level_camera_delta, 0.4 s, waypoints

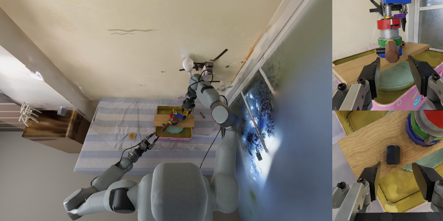R 135 1144 522, -17 94 -30, -87 -1 49, 45. L -86 1157 351, 71 -1 70, 70 0 -71, 36. Camera 1293, -1 90 43, 100 1 0

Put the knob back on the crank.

R493550483499500500501 L500500500500500500501
